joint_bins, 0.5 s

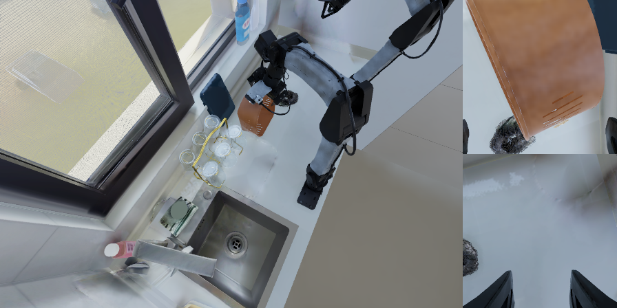R joints -28 78 100 -88 -6 -12, 244 -339 303, 41 -10 -91, -25 -97 -1, 42. L joints -30 98 97 -75 -5 -107, 320 60 197, 25 -4 -97, 94 -21 25, 98. Camera 124 560 818, 27 -33 -91, -87 -49 -8

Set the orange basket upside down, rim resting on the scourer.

128 128 128 128 128 128 108 136 125 119 134 127 118 255
